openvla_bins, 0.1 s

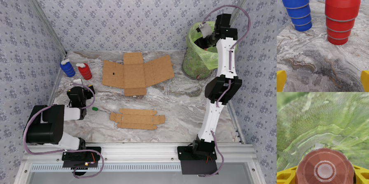R 368 -290 874, -11 -18 98, 90 -44 2, 52. L -355 -21 921, -29 -53 80, 95 -25 18, 93. Camera 853, -1 -50 -87

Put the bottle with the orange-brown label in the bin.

130 129 136 125 128 134 77 128 128 128 128 128 128 255
